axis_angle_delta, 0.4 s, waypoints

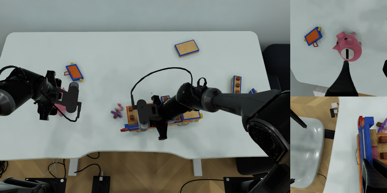R 219 -8 116, -7 49 -87, 99 16 0, 6. L 280 286 188, 24 6 -97, -97 8 -24, 58. Camera -3 6 854, 40 -1 -92, 0 -100 1

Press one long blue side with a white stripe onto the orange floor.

right position: -1.0 -1.3 -2.4; rotation: -0.86 0.45 0.25 3.7; gripper: 0.0
left position: 0.0 0.0 0.0; rotation: 0.31 -0.26 0.92 0.1; gripper: 5.9
